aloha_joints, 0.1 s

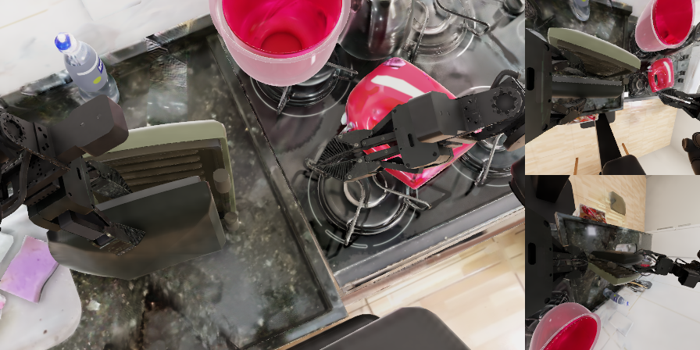R joints 4 -44 -10 -147 -13 51 69, 350 -130 245, 25 77 -59, 97 -21 14, 0. L joints 33 149 24 -109 81 14 -53, 386 132 246, -22 -38 -90, -98 8 21, 53. Camera 153 51 1039, 26 -12 -96, -41 -91 0
[0.582, 2.595, 0.423, -1.903, 1.422, 0.249, -0.923, 0.56, 0.071, -0.766, -0.171, -2.564, -0.230, 0.891, 1.198, 0.00]

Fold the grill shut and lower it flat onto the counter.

[0.524, 2.580, 0.416, -1.977, 1.571, 0.361, -0.797, 0.11, 0.073, -0.773, -0.178, -2.562, -0.226, 0.900, 1.197, 0.00]
